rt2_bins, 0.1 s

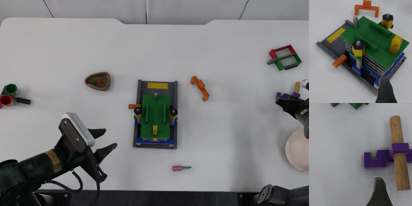R 308 -472 98, 61 -26 -75, -41 -91 -3, 46. L 152 118 254, 50 -64 -59, -78 -63 2, 40. Camera -1 1 858, 38 0 -92, -1 -100 0

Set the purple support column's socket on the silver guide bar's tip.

0 128 125 126 126 127 129 138 128 128 128 128 128 128 151
